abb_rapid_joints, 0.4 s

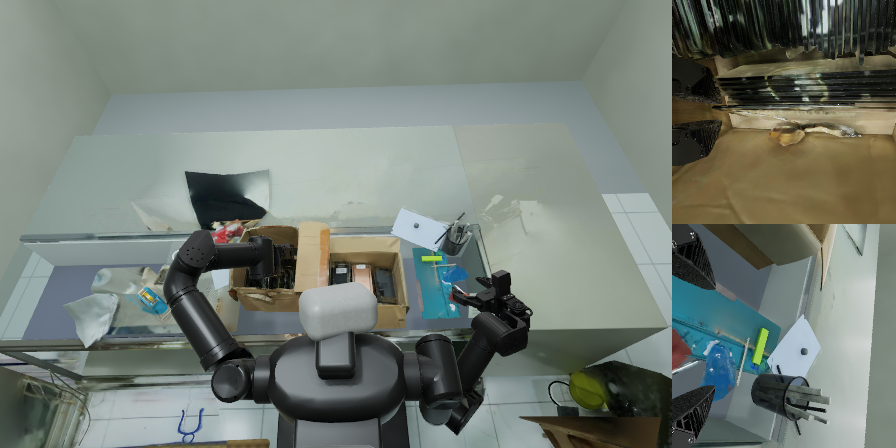R joints 4 -6 -46 -128 31 48 93, 375 -438 146, 74 33 -58, 38 -93 -5, 92. L joints 69 142 43 -104 -126 -30 6, 537 158 59, 41 -22 -89, 91 -2 42, 15. Camera -193 -20 1376, 56 2 -83, -1 -100 -3
T_ROB_R: MoveAbsJ [3.7,-6.5,-46.1,-128.4,31.5,48.3,93.0], vmax, fine, tool0;
T_ROB_R: g_MoveTo 92.4;
T_ROB_L: MoveAbsJ [69.1,142.4,42.7,-103.9,-125.8,-29.7,5.9], vmax, fine, tool0;
T_ROB_L: g_MoveTo 15.2;

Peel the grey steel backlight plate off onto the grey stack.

T_ROB_L: MoveAbsJ [69.2,142.7,42.7,-103.1,-126.1,-29.3,6.4], vmax, fine, tool0;
T_ROB_L: g_MoveTo 0.0;
